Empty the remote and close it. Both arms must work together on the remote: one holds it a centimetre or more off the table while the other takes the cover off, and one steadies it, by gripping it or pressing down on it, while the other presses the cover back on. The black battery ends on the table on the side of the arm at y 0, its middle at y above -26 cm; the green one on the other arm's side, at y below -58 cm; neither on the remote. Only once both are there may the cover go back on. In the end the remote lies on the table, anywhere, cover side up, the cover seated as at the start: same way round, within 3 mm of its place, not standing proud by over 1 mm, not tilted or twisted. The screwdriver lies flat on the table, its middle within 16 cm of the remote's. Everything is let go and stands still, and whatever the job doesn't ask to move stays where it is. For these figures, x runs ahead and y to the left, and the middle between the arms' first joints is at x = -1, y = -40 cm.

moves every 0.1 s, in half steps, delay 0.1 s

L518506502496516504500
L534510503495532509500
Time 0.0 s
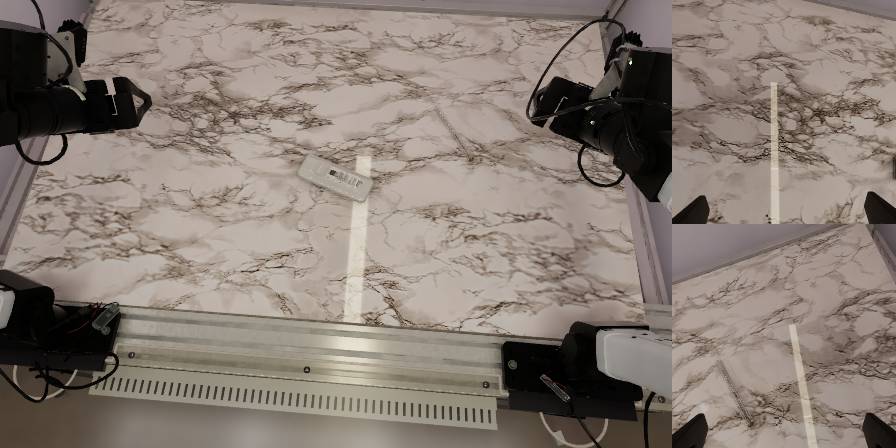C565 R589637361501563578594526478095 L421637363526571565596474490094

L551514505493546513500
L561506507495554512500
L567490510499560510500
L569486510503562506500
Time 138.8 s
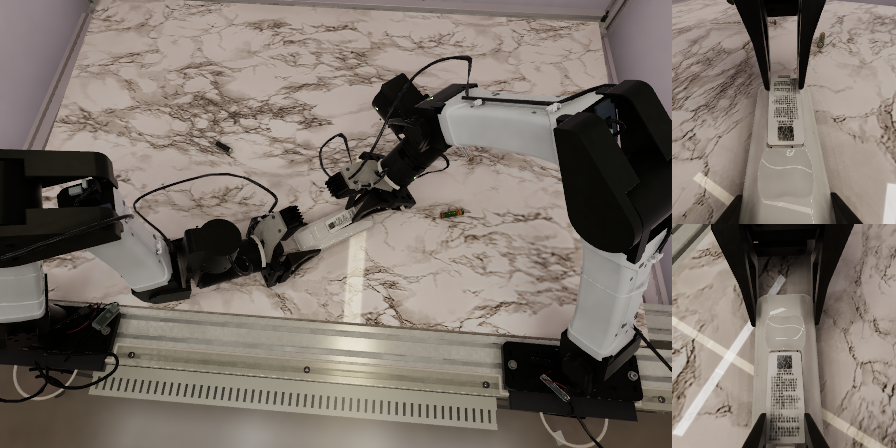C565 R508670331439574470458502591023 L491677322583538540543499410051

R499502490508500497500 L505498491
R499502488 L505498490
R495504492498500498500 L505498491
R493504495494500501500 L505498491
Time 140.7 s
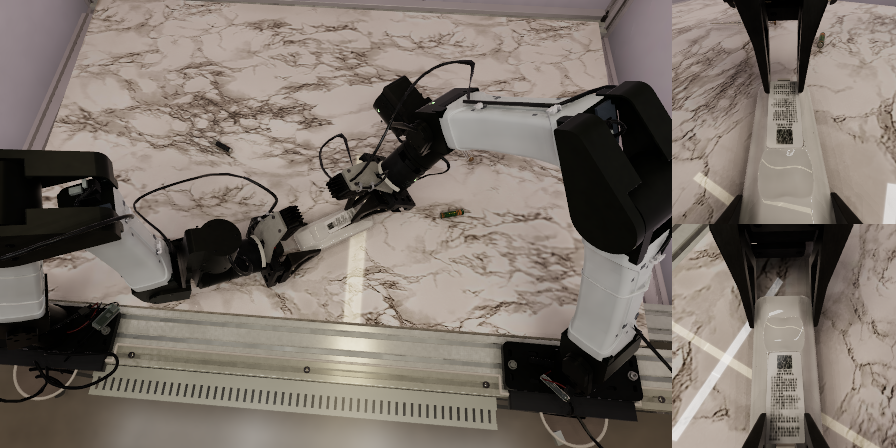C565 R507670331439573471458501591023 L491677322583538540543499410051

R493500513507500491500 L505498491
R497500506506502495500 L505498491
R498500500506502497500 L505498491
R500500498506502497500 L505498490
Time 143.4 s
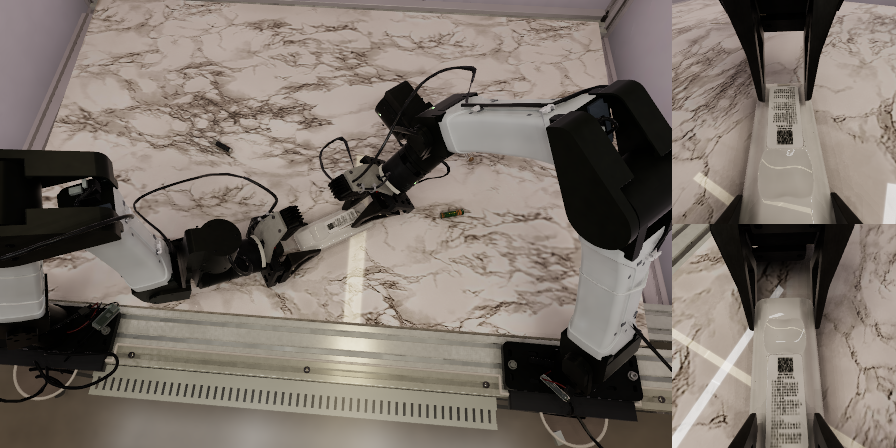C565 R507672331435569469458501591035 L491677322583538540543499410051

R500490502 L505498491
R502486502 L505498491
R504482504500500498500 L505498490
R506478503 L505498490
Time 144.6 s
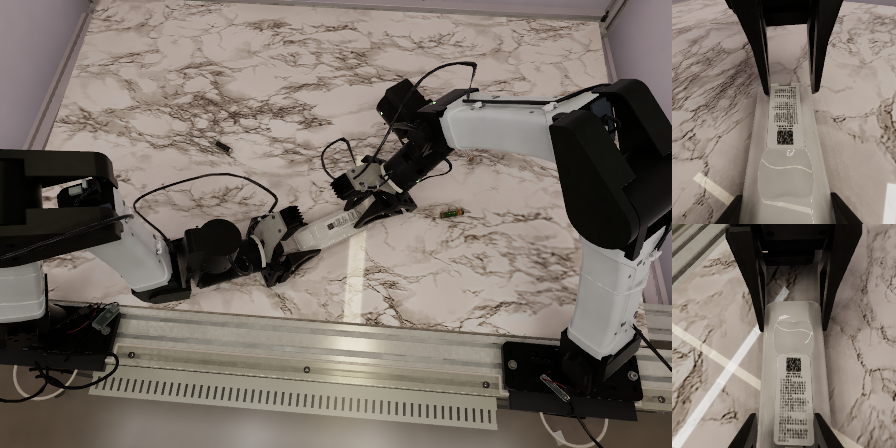C565 R508670330436569466456503590035 L491677322583538540543499410051

R501486508 L505498491
R500492504 L505498490
R500496502 L505498490
L505498490
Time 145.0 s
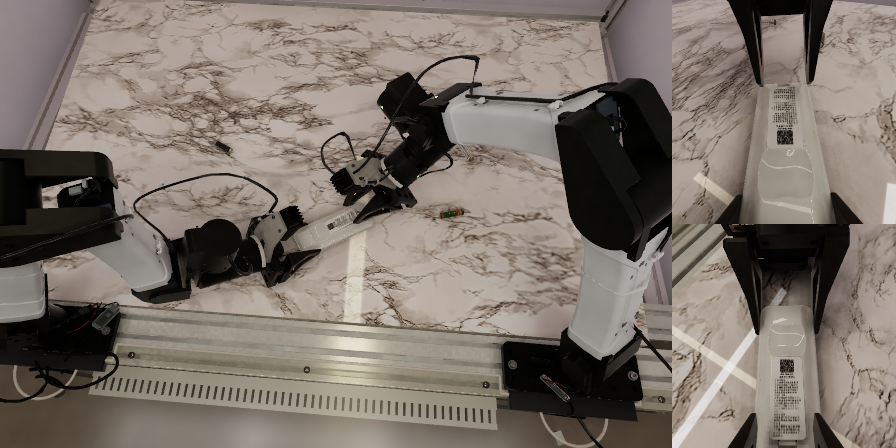C565 R508668331435569467456502590035 L491677322583538540543499410051

L505498491
L505498491
R500506502502500500474 L505498491
R500508502500500500474 L505498491
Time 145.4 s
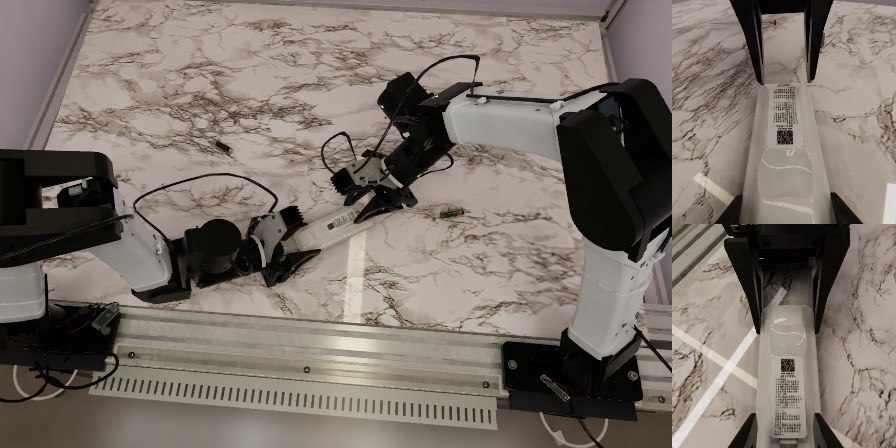C565 R508668331435569467456502590031 L491677322583538540543499410051

R500514502500500500483 L505498491
R500522502 L505498491
R500528500 L505498490
R500536500 L505498490
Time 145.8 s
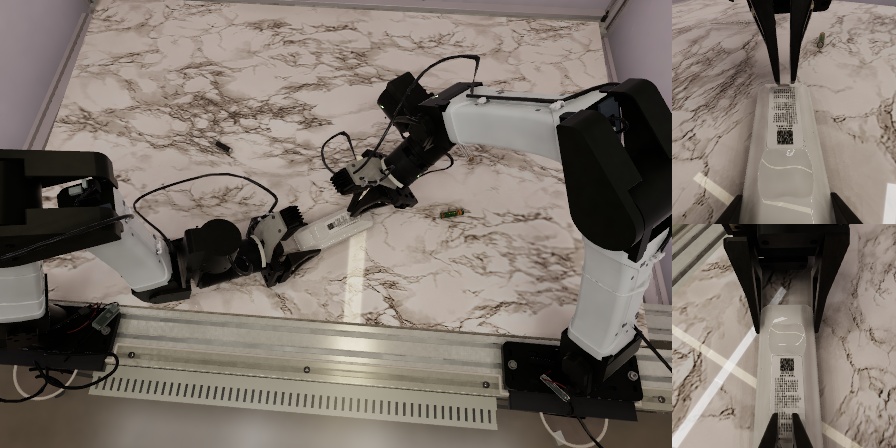C565 R508668331435569468456501590009 L491677322583538540543499410051

R502544498 L505498491
R503552494 L505498491
R507570491494500497500 L505498491
R507584489493500495500 L505498490
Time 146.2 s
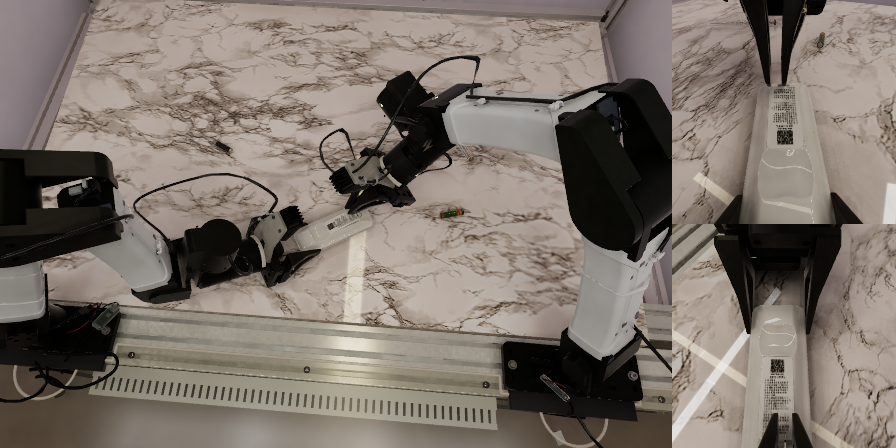C565 R507669333434569469456498590009 L491677322583538540543499410051

R507574489493500495500 L505498490
R509566489493500495500 L505498491
R511562487493500493500 L505498491
R513558487493500491500 L505498491
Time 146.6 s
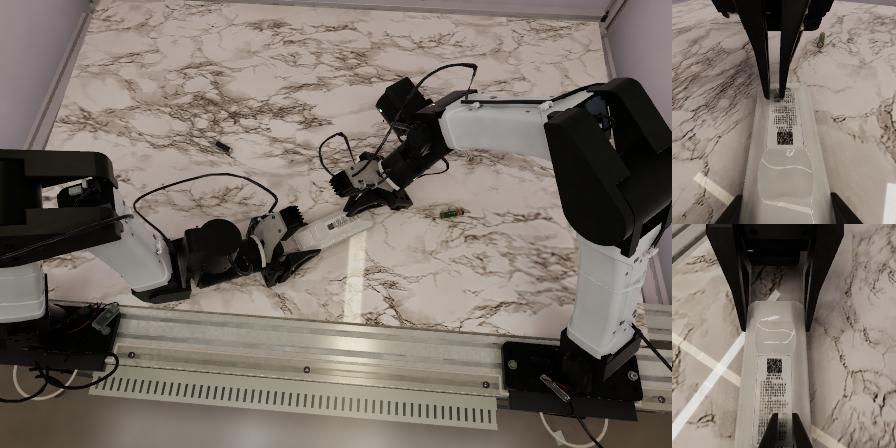C565 R506671333433567469456498590009 L491677322583538540543499410051

R513530487493500491500 L505498490
R513502487493500491500 L505498490
R517488488493500491500 L505498491
R521476490495500490500 L505498491
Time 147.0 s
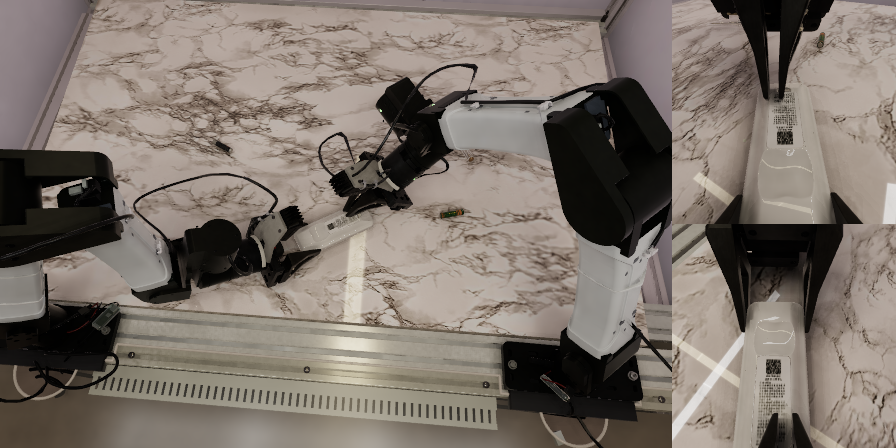C565 R506671333433567469456498590009 L491677322583538540543499410051

R526464496495500490500 L505498491
R528454503497500494500 L505498490
R519454506 L505498490
R512462503 L505498491
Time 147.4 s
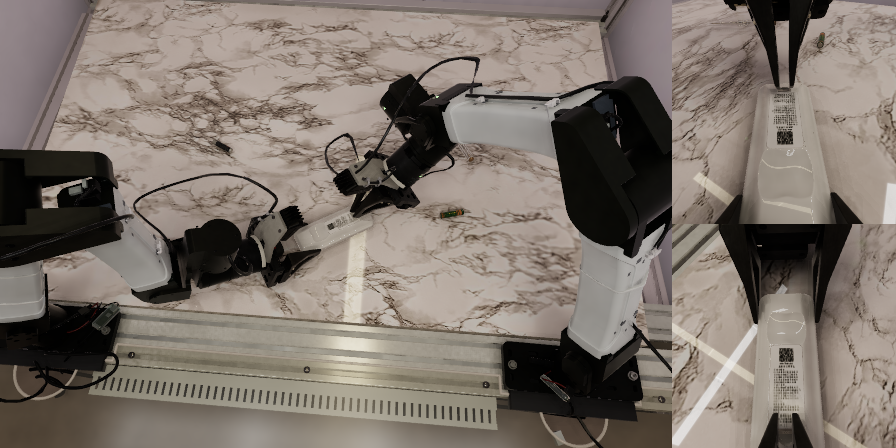C565 R510669333436570468457502590009 L491677322583538540543499410051

R506474497 L505498491
R502478496 L505498491
R500480498 L505498490
R498480500 L505498491
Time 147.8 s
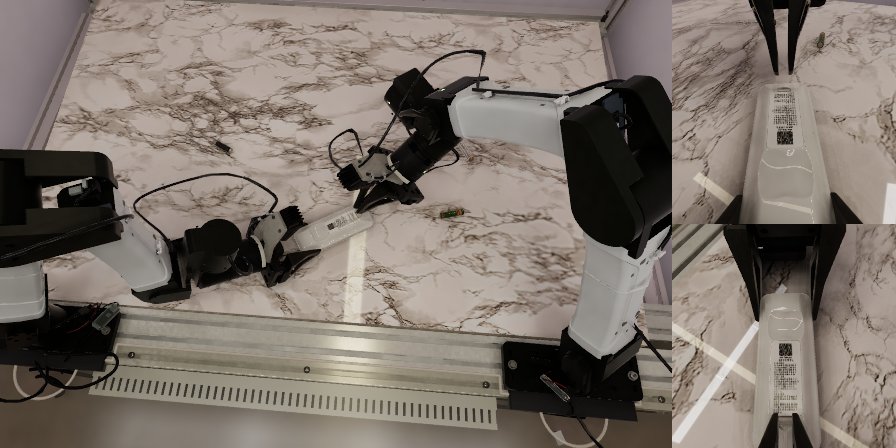C565 R511668333436570467457503590009 L491677322583538540543499410051

R498480502 L505498491
R496482502 L505498491
R498490500 L505498490
L505498490
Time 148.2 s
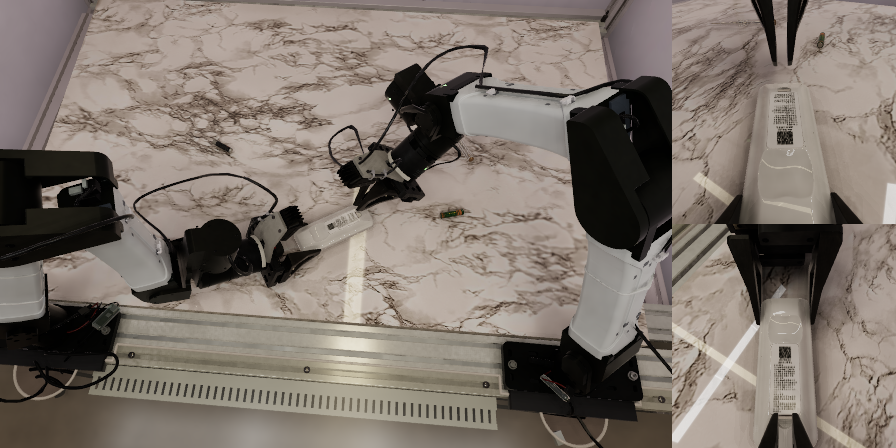C565 R510665333436570468456501590009 L491677322583538540543499410051

L505498491
L505498491
L505498491
R508474497498502502540 L505498490
R516444497498500502540 L505498490
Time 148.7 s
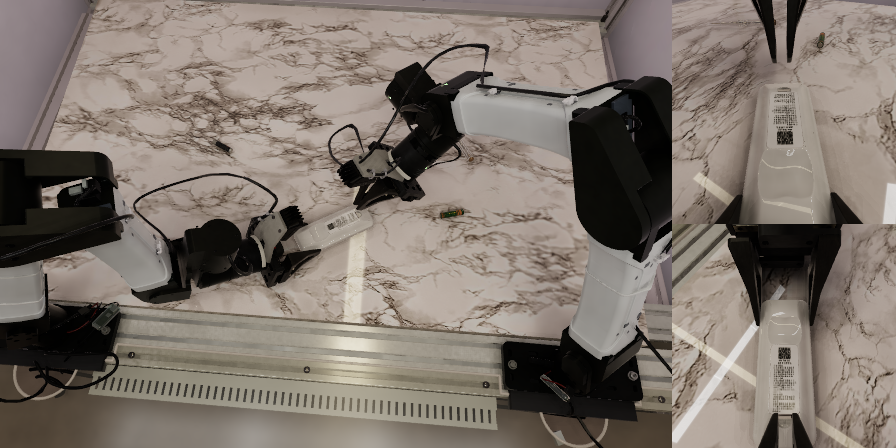C565 R511665333436570468456501590021 L491677322583538540543499410051

R520430496498500502528 L505498491
R530414495500502502513 L505498491
R541418488498502500512 L505498491
R543438482494502499507 L505498490
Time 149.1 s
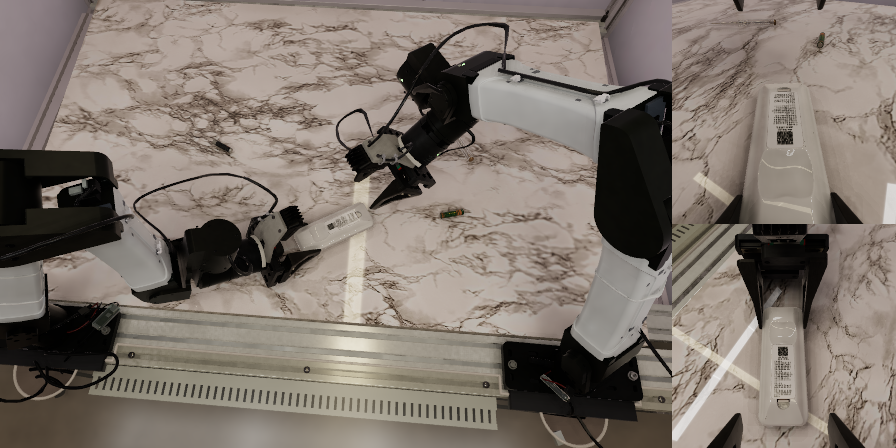C565 R515654334435570470458499591059 L491677322583538540543499410051

R545452484494516497500 L505478491
R547466482493530495500 L505458491
R558474479491544493500 L521444506
R567482482491552489500 L536434523500502496490
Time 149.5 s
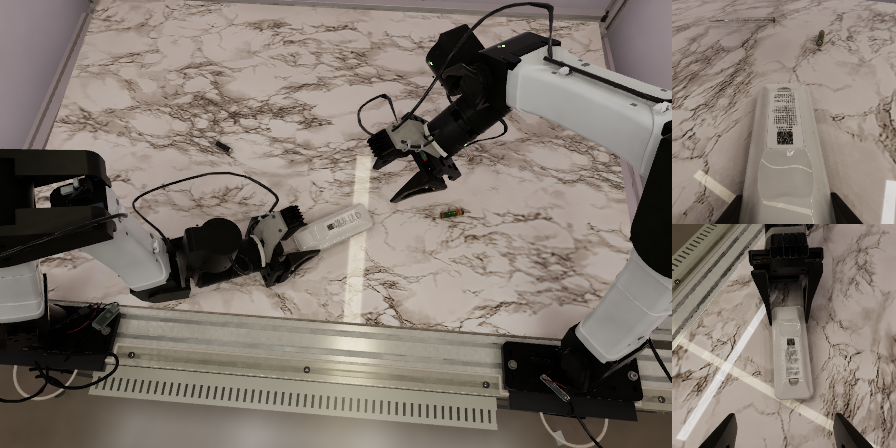C565 R522645331432569476467500594059 L490677322582542538542500409051

R564492496493552489500 L560438545501500492490
R558504503493550487500 L578442565503498488490
R553514503491544487500 L581444573505498486490
R553516503491544487500 L585446579509496483490
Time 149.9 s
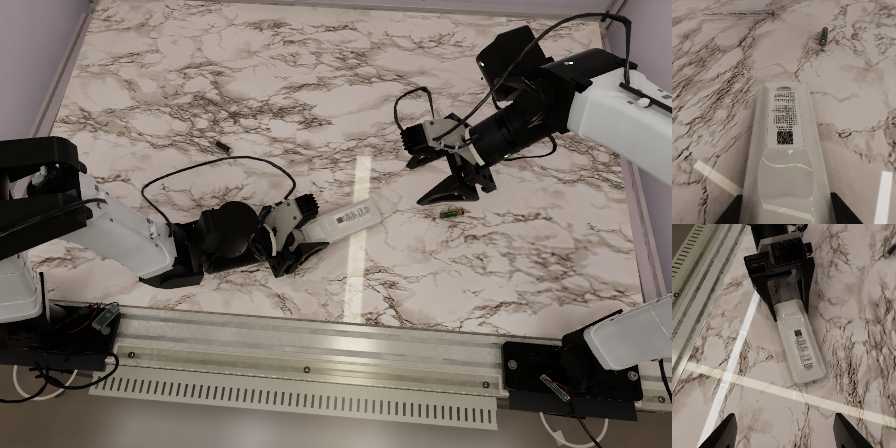C565 R532640328430571491489502599059 L497676327580547537543498410051

R554512503493544489500 L585444579509498483490
R554512503493542489500 L583442577511498483490
R554510503495542488500 L584440581510498481490
R557510505493542489500 L584440583510496481490
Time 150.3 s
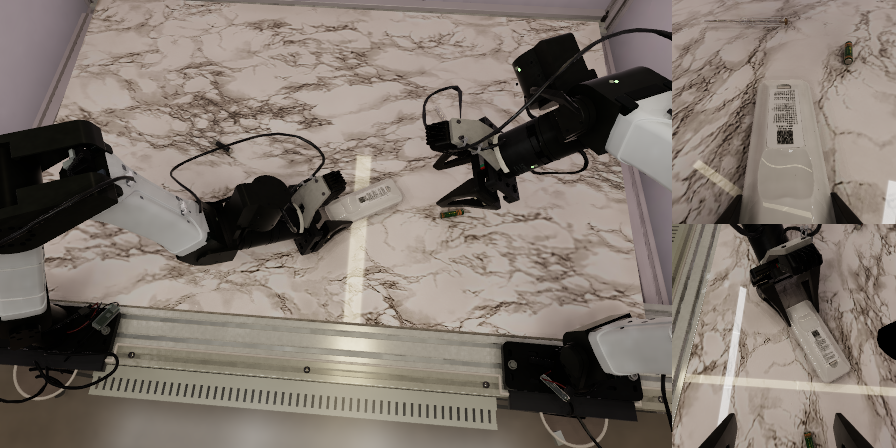C565 R539638327431573503507503600059 L507676337580547538544498410051

R554514503493542489500 L584438581510496481490
R558514503491544489500 L584438583512496481490
R558514499491544489500 L582436585512496481490
R558516497489542489500 L580436583512496481490
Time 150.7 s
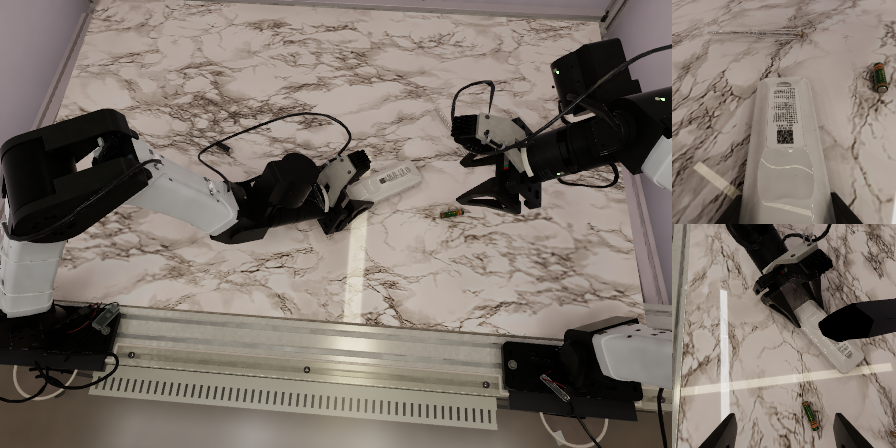C565 R547635327435574516525502597059 L517677346579547539545497411051

R566516494487546487500 L567452572513496483490
R574514491487552487500 L553468557513498483490
R583514490485558487500 L538478541513498483490
R587512488485560487500 L527486530511498483490
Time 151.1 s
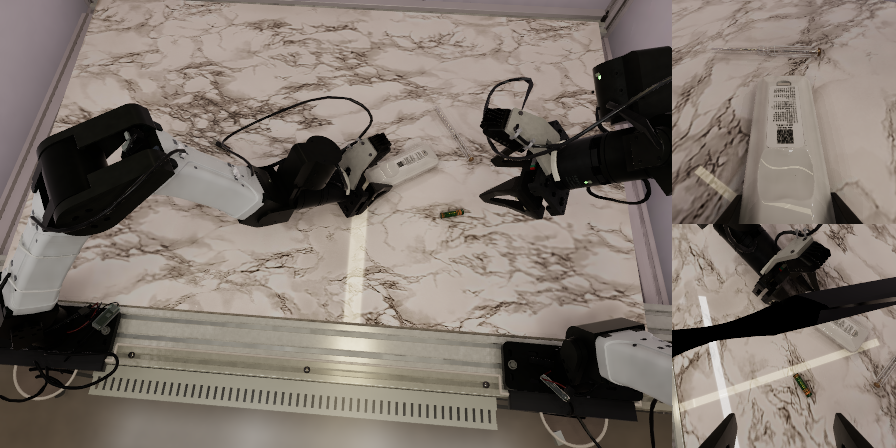C565 R556633326442576529546501589059 L524677353580545540546498411051

R583514490485556487500 L516490523509498487490
R574518491483550487500 L510494521507498489490
R564522492483544489500 L508496519505498491490
R544524496485532491500 L506496518503498492490
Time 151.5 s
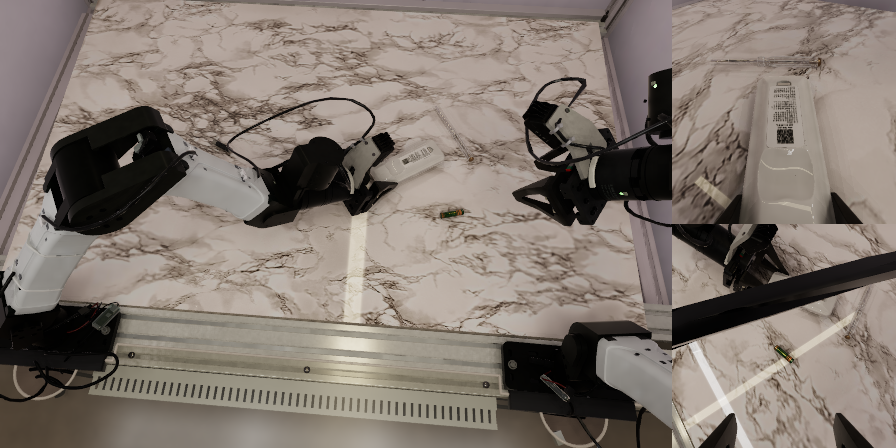C565 R567630324453578540565500576059 L525677354581541541545499411051

R538520501487528493500 L506496518503498494490
R534518501489524493500 L504496518501498494490
R536518503489524493500 L504496518
R534514503491522495500 L504496518
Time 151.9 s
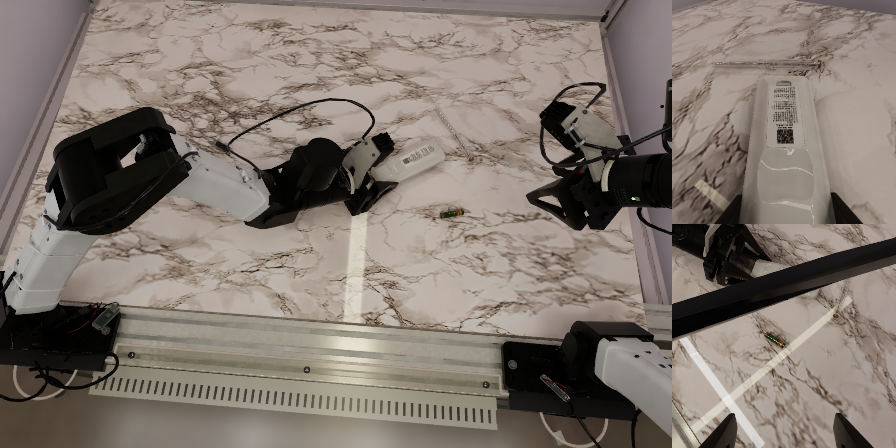C565 R571631323458580543573501569059 L526677354582541541545499411051

R531512505493522495500 L503496516
R529510505493520495500 L503496516
R529510505493520495500 L504496518
R527510508493518495500 L504496518
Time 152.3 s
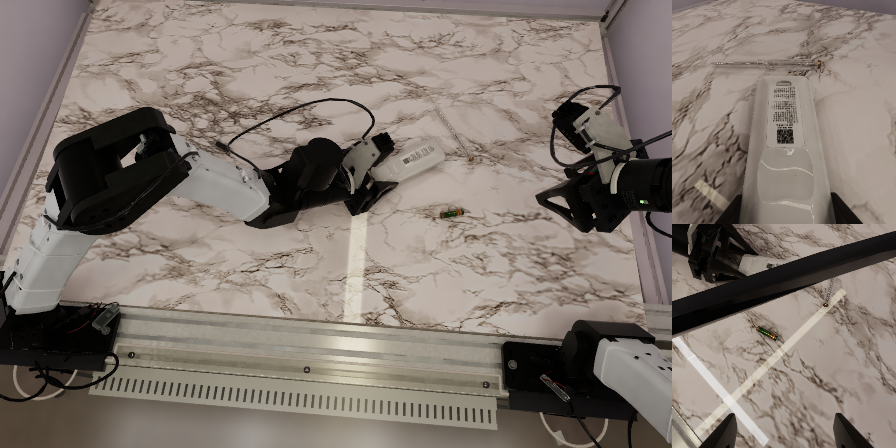C565 R574630322462581545577501564059 L526677354582541541545499411051

R521510508495514494500 L503496516
R515508511496510496500 L503496516
R513510511496508496500 L504496518
R513510513496508496500 L503496516
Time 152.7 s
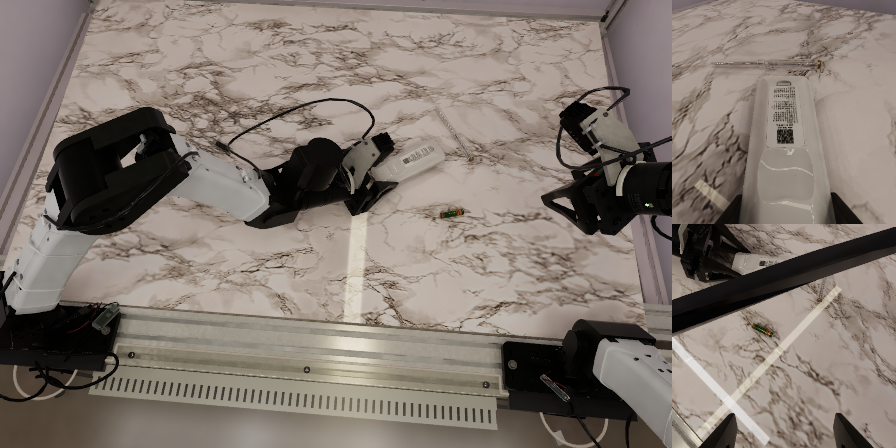C565 R575630321464581546579500562059 L526677354582541541545499411051

R511508513496508496500 L504496518
R509508511498506496500 L503496516
R507504511498506498500 L504496518
R503500510 L503496516
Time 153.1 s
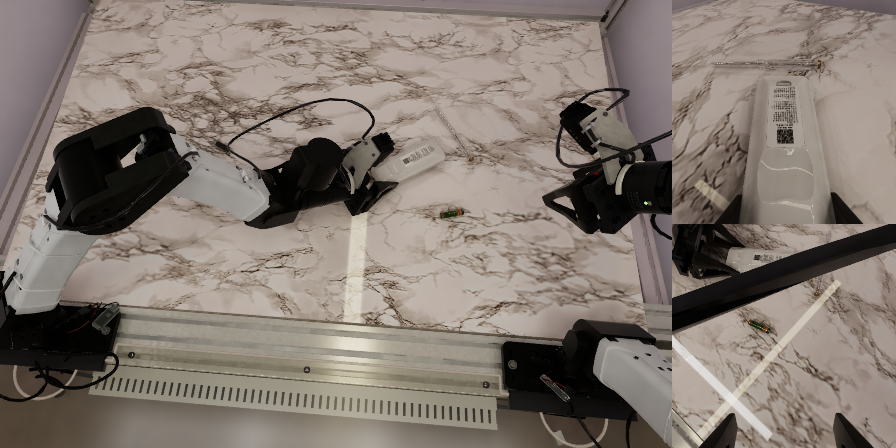C565 R576632322466583545581501559059 L526677354582541541545499411051

R501498508 L504496518
R501496506 L503496516
R498496504 L503496516
R498496502 L504496518
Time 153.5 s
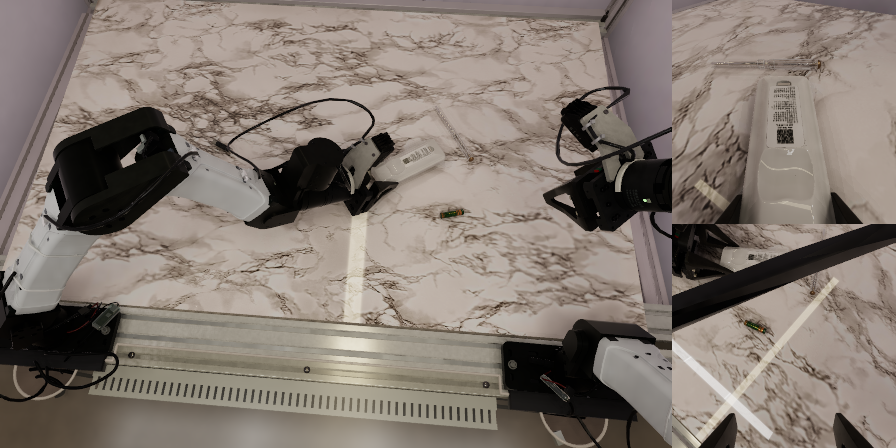C565 R577632323467583545582501558059 L526677354582541541545499411051

L504496518
L504496518
L504496518
L503494516502498496535
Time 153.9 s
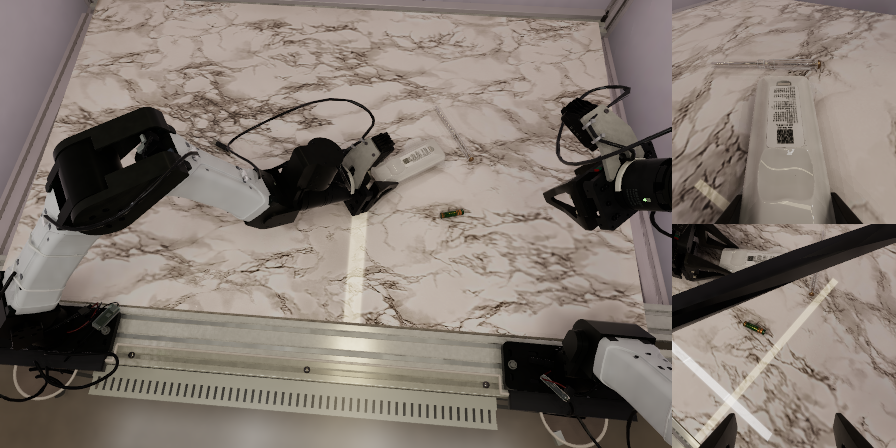C565 R577631323467583546582501558059 L526677354582541541545499411051

L503494516502498496535
L504494518502498496532
L502494520502494496500
L489480515502494496500
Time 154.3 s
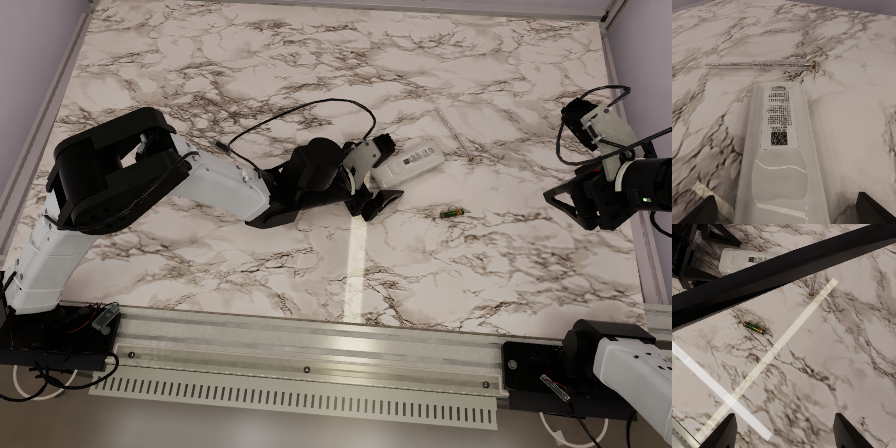C565 R577631323467582546582501558059 L526677354583540539544499410084

L476464506502494496500
L466450501502494496500
L455436494502494496500
L449406489501494494500
